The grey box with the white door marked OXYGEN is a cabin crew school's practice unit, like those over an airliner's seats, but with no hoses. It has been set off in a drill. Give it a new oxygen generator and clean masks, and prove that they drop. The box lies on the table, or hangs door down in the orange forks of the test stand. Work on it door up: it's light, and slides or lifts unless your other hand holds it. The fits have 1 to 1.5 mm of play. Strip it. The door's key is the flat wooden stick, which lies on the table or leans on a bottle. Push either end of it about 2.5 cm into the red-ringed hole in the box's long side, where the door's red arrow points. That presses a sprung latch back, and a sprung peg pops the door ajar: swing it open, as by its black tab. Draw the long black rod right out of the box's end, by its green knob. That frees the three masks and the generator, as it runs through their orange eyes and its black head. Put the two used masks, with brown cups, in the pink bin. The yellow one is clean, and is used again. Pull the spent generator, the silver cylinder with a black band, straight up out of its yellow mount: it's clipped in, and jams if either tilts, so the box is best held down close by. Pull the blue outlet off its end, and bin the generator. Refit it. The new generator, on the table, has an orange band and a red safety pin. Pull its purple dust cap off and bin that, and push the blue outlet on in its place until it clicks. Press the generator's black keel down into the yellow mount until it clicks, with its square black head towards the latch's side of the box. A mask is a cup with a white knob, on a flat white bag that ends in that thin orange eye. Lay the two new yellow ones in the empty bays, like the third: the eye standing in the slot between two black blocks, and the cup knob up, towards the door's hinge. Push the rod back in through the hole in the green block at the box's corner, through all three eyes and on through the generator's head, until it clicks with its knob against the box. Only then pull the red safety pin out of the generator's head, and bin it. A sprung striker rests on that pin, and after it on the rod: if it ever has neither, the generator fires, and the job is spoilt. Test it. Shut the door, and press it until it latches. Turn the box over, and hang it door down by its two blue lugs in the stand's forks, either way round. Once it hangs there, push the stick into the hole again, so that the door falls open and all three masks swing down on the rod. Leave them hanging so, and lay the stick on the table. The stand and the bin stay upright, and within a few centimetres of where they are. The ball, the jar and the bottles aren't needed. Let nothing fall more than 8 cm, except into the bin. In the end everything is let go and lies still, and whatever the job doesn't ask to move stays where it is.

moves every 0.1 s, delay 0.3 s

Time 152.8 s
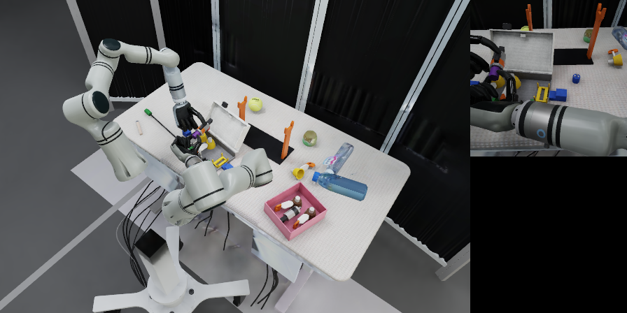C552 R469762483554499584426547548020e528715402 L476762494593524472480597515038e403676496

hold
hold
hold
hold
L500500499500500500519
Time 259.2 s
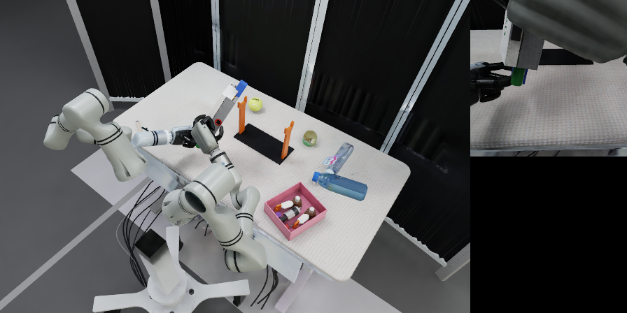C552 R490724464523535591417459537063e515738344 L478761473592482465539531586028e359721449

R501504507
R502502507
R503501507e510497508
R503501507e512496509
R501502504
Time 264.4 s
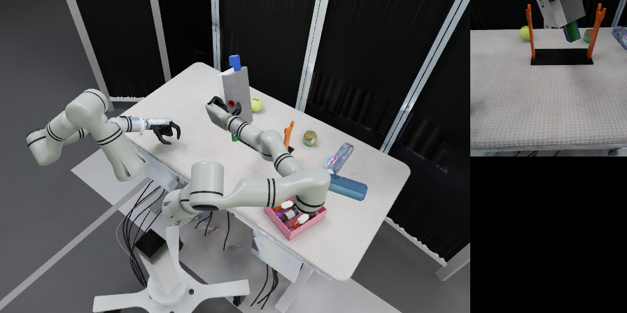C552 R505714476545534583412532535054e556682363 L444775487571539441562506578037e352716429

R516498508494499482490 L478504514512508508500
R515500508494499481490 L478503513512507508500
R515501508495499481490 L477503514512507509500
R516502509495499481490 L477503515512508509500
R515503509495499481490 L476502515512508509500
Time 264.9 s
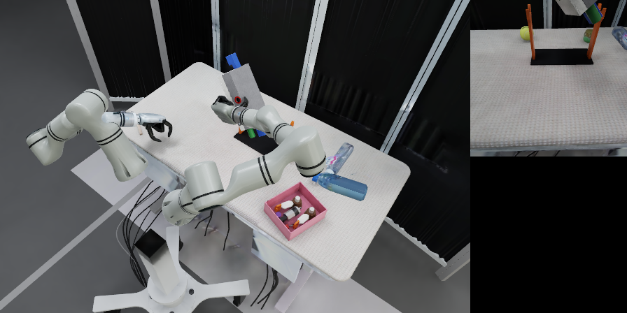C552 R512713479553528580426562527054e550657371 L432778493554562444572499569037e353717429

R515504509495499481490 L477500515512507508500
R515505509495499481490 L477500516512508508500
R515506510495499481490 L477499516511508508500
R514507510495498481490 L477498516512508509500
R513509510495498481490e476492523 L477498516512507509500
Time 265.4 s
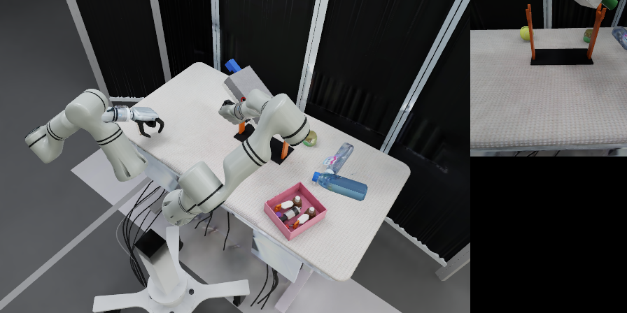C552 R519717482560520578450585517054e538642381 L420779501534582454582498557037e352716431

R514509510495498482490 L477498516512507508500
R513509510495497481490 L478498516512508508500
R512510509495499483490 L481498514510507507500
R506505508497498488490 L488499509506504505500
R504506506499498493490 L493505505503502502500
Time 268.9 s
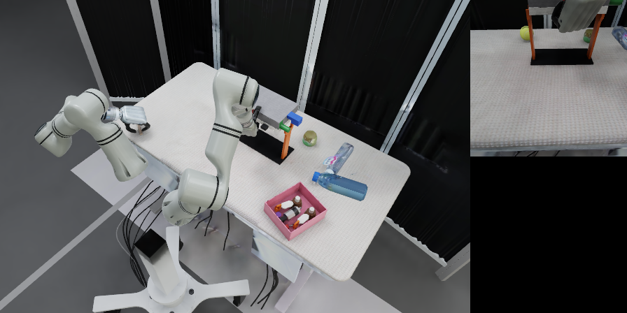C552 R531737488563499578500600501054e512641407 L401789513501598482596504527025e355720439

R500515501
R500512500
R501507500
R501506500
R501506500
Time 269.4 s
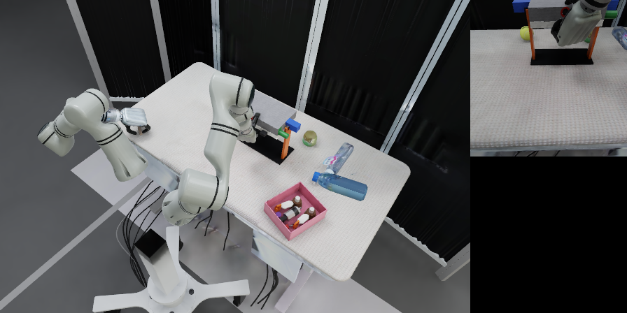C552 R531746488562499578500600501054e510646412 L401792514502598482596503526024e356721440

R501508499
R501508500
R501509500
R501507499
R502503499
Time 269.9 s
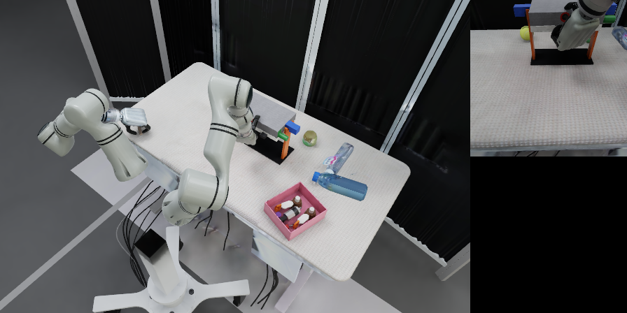C552 R531748488562499578500600501054e509648413 L401792514502598482596503526024e356721440

R501501499
R501501499
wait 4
L500502500500500500477
L500503500500500500477
L500501500500500500494
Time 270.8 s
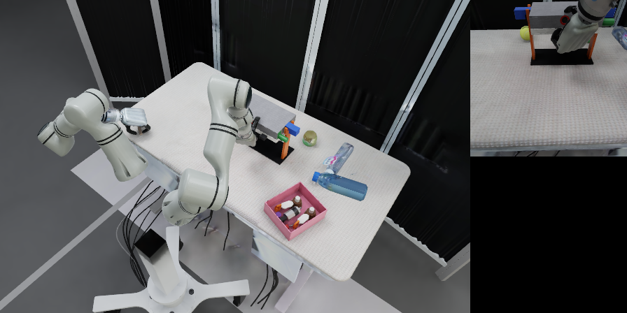C552 R531750489562499578500600501054e508650415 L401792514502598482596503526024e357721440

L499501500500500500494
L499501499500500501494
hold
hold
hold
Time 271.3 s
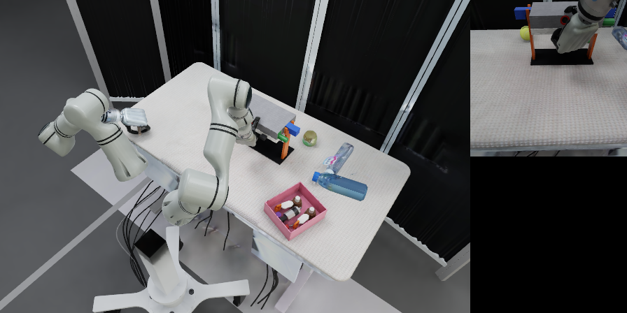C552 R531750488562499578500600501054e508650415 L401792514502598482596503526011e357721440

hold
R500500500500500500522 L499486500
R500500500500500500522 L499471500
R500500500500500500517 L500463502
R500501500500500500506 L508467498502503499494
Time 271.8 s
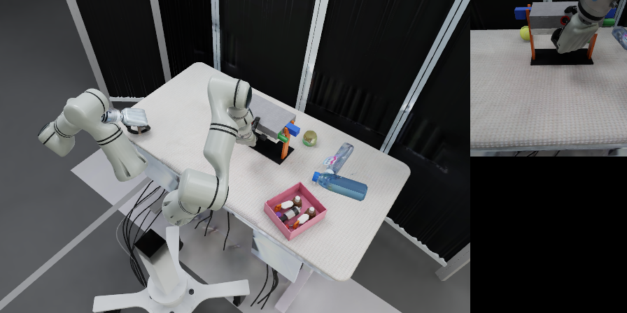C552 R531750488562499578500600501054e508650415 L401792514501598483596503526011e357721440

L517470494501505498494
L518476493500505498494
R494500491 L523484490501507499494
R487500482 L529489486500508498494
R482500480 L532490485500508497494
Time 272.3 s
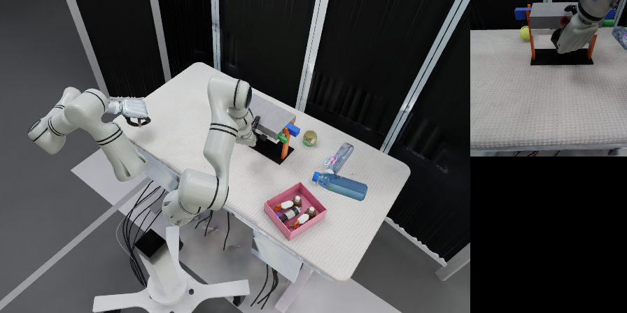C552 R531751488562499578500600501063e508649415 L406777512502598481597502523011e352715438

R489496484500499503500 L532490486500508497494
R495494485499500505500 L533490486500508498494
R499494485499500505500 L532490486500508498494
R502494485499499507500 L532491486500509497494
R507493486499500509500 L533491486500509497494e507507509
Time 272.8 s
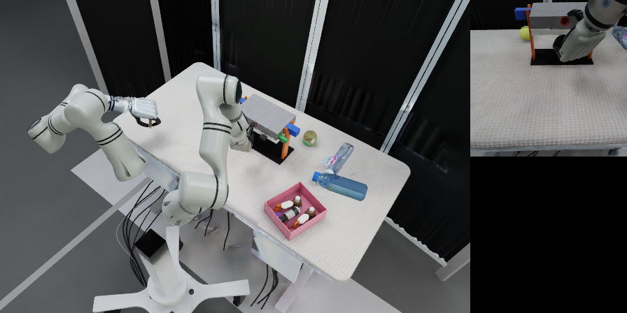C552 R526750480563501578497600501063e504646413 L420772504503598481599499510011e352715439

R511492487499501509500 L533490486500508497494
R511493487498500509500 L533490485500508497494
R514493486498500509500 L533490485500508498494
R516492487499501509500 L533490485500509498494
R518494485499501508500 L532490486500509497494
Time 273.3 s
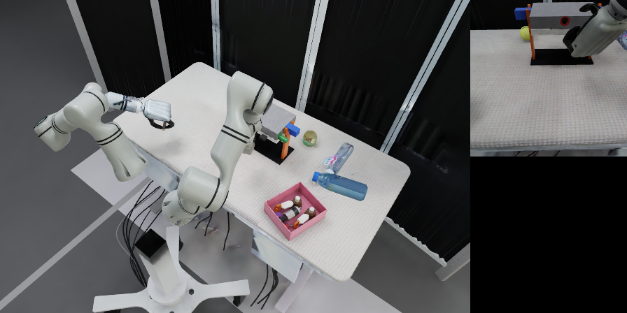C552 R528747474562510578485599499063e521642403 L434768498504598480600495497011e354717443

R520495484498502508500 L532490485500508497494
R521496483498502508500 L533490485500508497494
R521497485499501506500 L533490485500509497494
R522499484499502504500 L533490485500508497494
R521499485499501504500 L532490485500508497494
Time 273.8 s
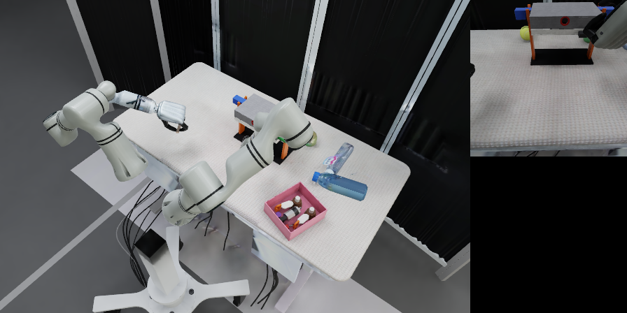C552 R536744467558521578471596496063e543648383 L450764491505597478598492484011e358719451

R522500487500501502500 L532490484500509497494
R524502488500501500500 L533490484500509498494
R523502488 L532491485500508498494
R524503490500501497500 L532491486500508497494
R524505492501501494500 L533491485499508497494
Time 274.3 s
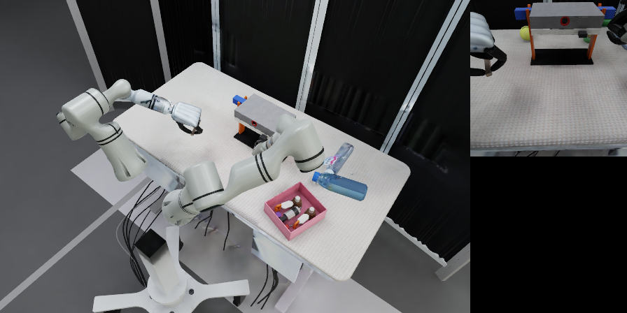C552 R547743460558525578465593496063e549654370 L467760483506597477594487470011e365721460

R524505494501500493500 L532490484499508498494
R526506494501500493500 L532490484500508498494
R526506496501500492500 L533490485500508497494e530503514
R525507496501500492500 L532491485499508497494e531503512
R524506497501500491500 L532490485499508497494
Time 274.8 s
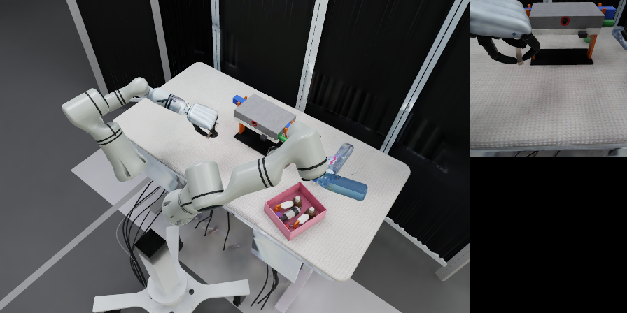C552 R560745455560520578473596497063e551656366 L484755475506597475588483456011e378722471

R523506497501500492500 L531490485499508497494
R520505498501500493500 L527490486499507498494
R515504499501500495500 L519492490499505499494
R512504499501500495500 L516494497500504498494
R512503499501500495500 L515496502500503499494
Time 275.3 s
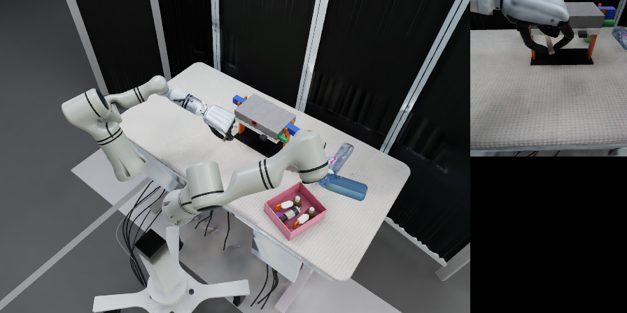C552 R571748454562510578485599499063e552658365 L499752468506596474581480445011e392722477

R510503499500500496500 L514495502
R508502500500500496500 L512495502499502499494
R507501500500500497500 L509496502
R505501502501499498500e502504499 L507496501
R505501501501499498500 L507496500500502499494
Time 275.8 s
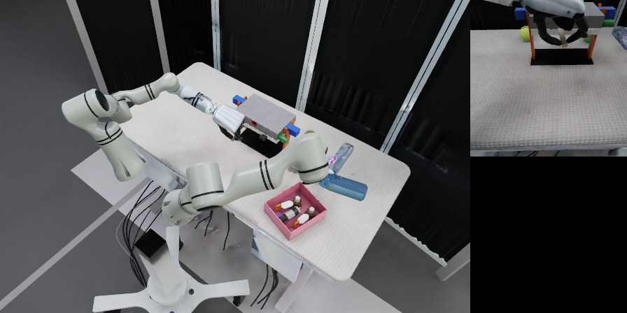C552 R579750453563503578495600500064e552660366 L508750467506596473577479440011e402720480

R505501500500500498500 L508496501
R505500501500500497500 L508496501
R503501501 L505496501e503494505
L502497500e500495504
hold
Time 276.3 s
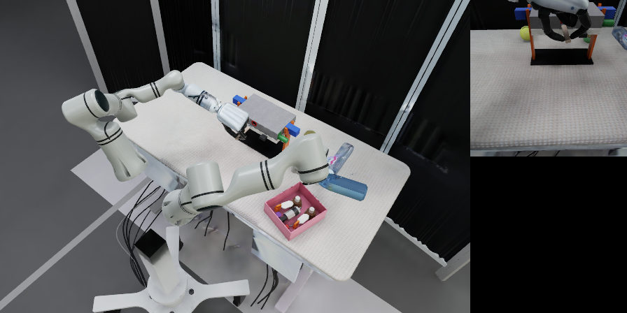C552 R582750452563500578499600501064e553661366 L512749468506596473576478439011e406719481

hold
L501498500
L501498500
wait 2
L503499503500501499494
L505499507500502499494
L503499504
L503498502
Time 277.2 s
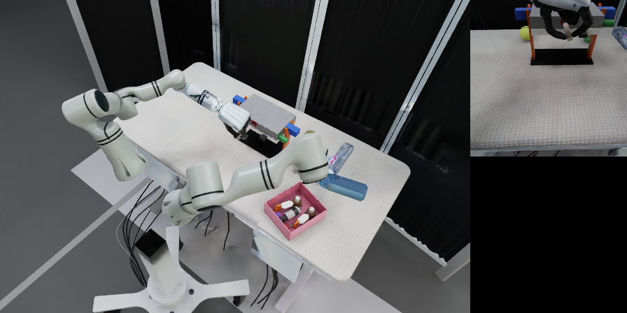C552 R582751453563499578500600501064e552661367 L513749468506596473576478439011e407717482

L504499504
L504499505
L503499504
L504498505
L504498505
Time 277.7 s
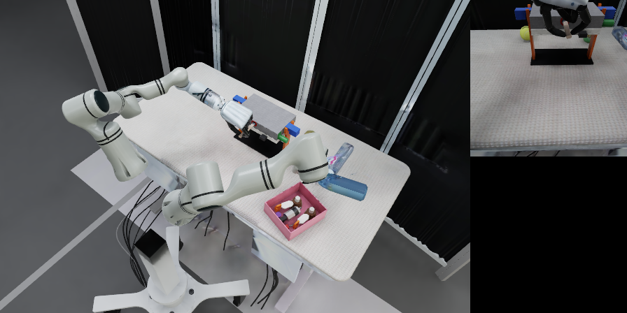C552 R582751453563499578500600501064e552661367 L515749471506596473575478437011e411716483

L502498502
hold
hold
hold
L502499503
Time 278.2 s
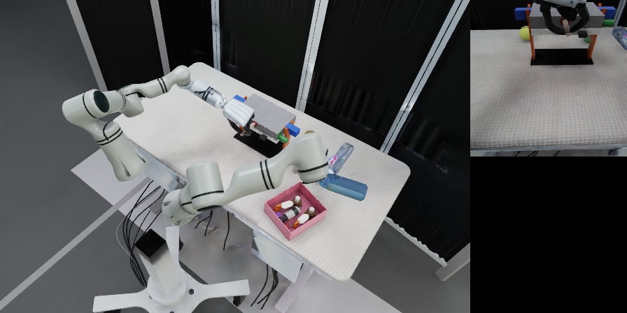C552 R582751453563499578500600501064e552661367 L516749473506596473575478438011e413715483

L504499505
L505500506
L505500505
L505499505
L505499507
L504499505
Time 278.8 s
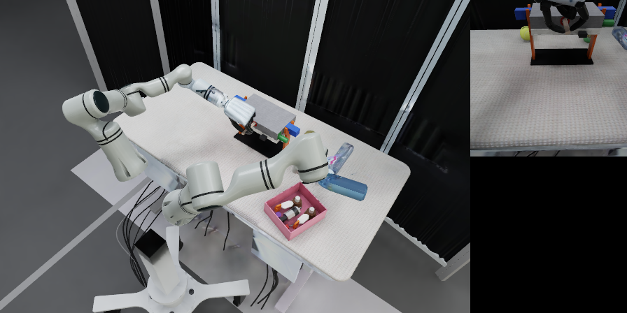C552 R582751453563499578500600501064e552661367 L518749475506596473574477437011e415714484

L502499503
L501499502
L501499502
L501499503
L501499502
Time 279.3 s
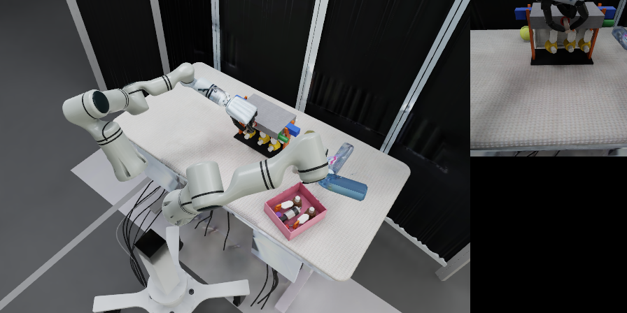C552 R582751453563499578500600501064e552661367 L519749476506596472574477437011e417713484

L501499502
L501499503
L501499503
L501500503
L501500502
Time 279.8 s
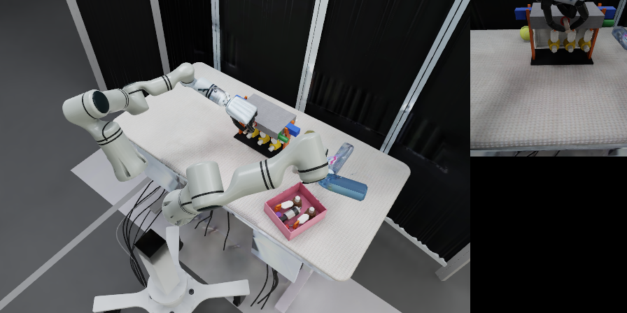C552 R582751453563499578500600501064e552661367 L519749476506596472574477437011e417713484

L501499502
L501499503
L501499502
L491499491
L482499479
L481502478
L478510484501499502494
L473517489502497503494
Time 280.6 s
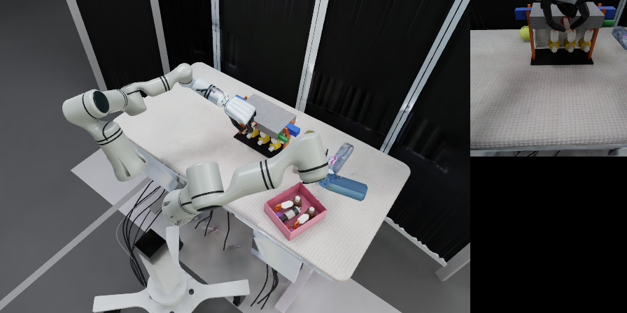C552 R582751453563499578500600501064e552661367 L517748473506596472575477437011e414714483

L482513494502497502494
L488516506502496503494
L488522516502495504494
L486525517502495505494
L486524517502494505494
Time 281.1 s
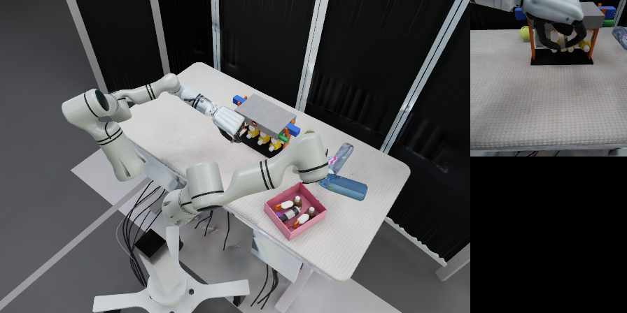C552 R582751453563499578500600501064e552661367 L507753467504597474577481439011e402719481

L485526518503494505494
L486524517503495504494
L487524517503495504494
L486526518503494505494
L487524516502494505494
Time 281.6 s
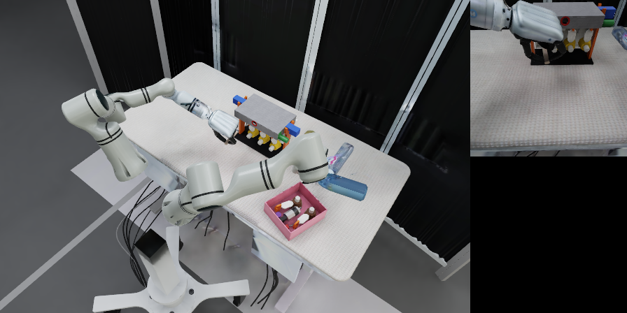C552 R582751453563499578500600501064e552661367 L501764475499598478583489446011e397721479

L487524516502494505494
L487525516502495504494
L487524514502495504494
L492514507501497503494
L497513503
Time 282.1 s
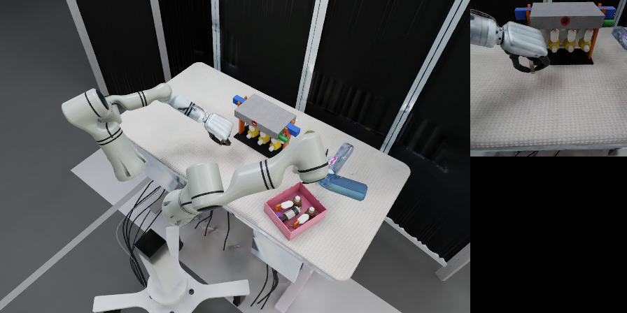C552 R582751453563499578500600501064e552661367 L493777485493598483589499454011e393722477

L499515502
L499515500499499500494
L500511499e500500500
L500509499e499498502
L498509501500499501494
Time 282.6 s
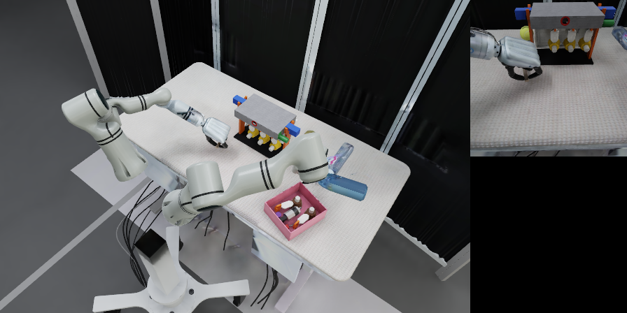C552 R582751453563499578500600501064e552661367 L490785488490598485590503457011e393724475

L499508501
L500508500
L500508499
L500505499
hold
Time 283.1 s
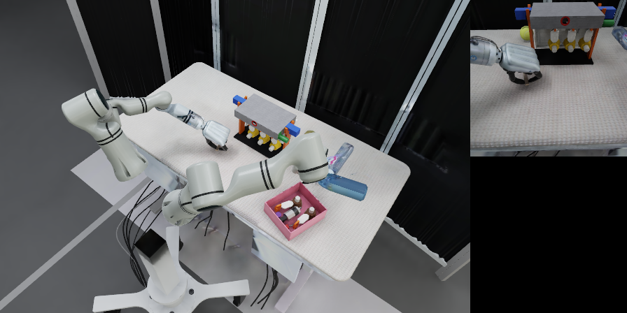C552 R582751453563499578500600501064e552661367 L490789489490598485591503458011e393724475

hold
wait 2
L501500500500500500514
L501500500500500500514
L500500500500500500509
hold
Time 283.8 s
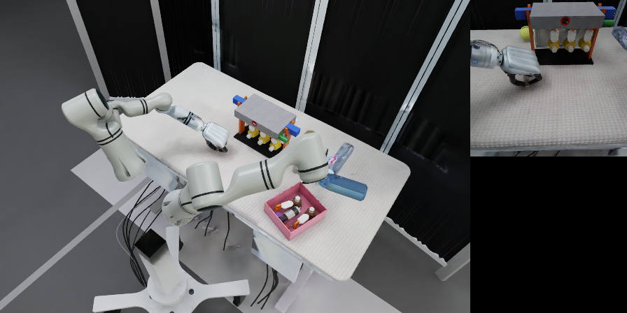C552 R582751453563499578500600501064e552661367 L490791488490598485591503458011e394725474

hold
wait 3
L498481500
L496463501
L488457505
L479461507
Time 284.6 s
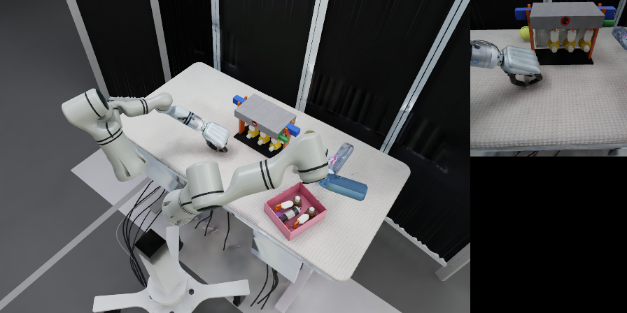C552 R582751453563499578500600501064e552661367 L490790488490598484591503458013e393724475

L485479506
L495494504
hold
hold
hold
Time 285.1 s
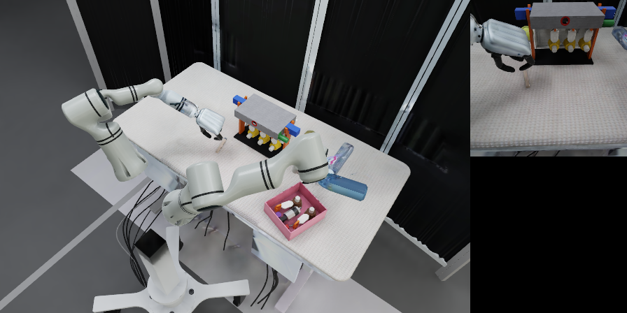C552 R582751453563499578500600501064e552661367 L485774490490598485591503458013e385717479

hold
hold
hold
hold
hold
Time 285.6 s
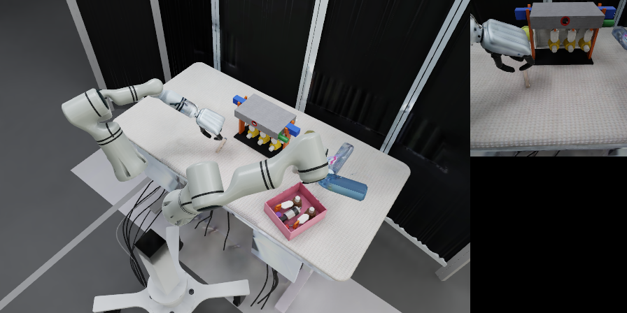C552 R582751453563499578500600501064e552661367 L485774490490598485591503458013e385717479

hold
hold
hold
hold
hold
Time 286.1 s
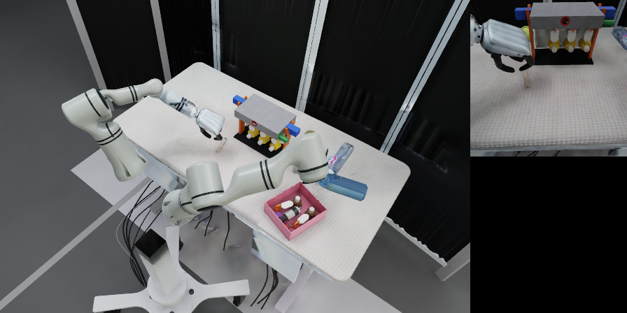C552 R582751453563499578500600501064e552661367 L485774490490598485591503458013e385717479

done
